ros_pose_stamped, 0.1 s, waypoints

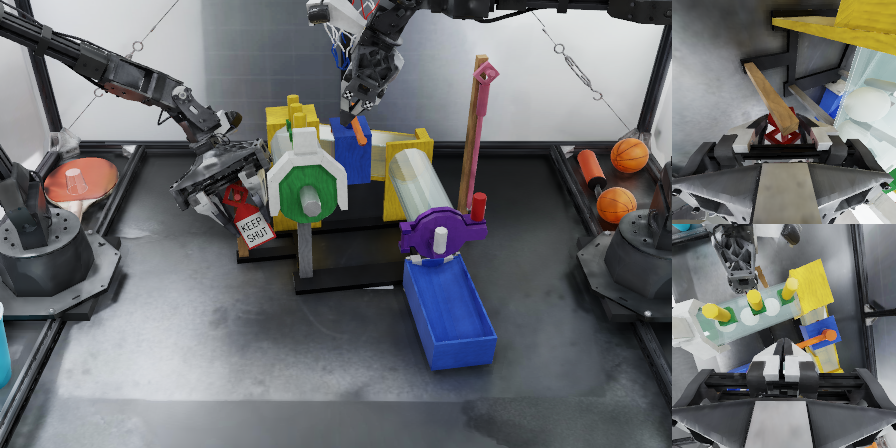R 101 5 246, 8 41 -91, 98 -20 0, 0. L 23 147 111, -23 -46 -86, 13 -89 44, 46. Camera -830 7 729, 81 1 -59, 1 -100 0
right_pose: {position: {x: 0.1007, y: 0.0053, z: 0.2461}, orientation: {x: -0.756, y: -0.618, z: -0.167, w: 0.138}}
right_gripper: {position: 0.0000}
left_pose: {position: {x: 0.0226, y: 0.1472, z: 0.1109}, orientation: {x: 0.963, y: 0.034, z: -0.128, w: 0.233}}
left_gripper: {position: 0.0456}

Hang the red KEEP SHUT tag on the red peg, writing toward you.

right_pose: {position: {x: 0.1013, y: 0.0051, z: 0.2467}, orientation: {x: -0.758, y: -0.616, z: -0.166, w: 0.139}}
left_pose: {position: {x: 0.0318, y: 0.1465, z: 0.1111}, orientation: {x: 0.961, y: 0.038, z: -0.126, w: 0.242}}
left_gripper: {position: 0.0000}
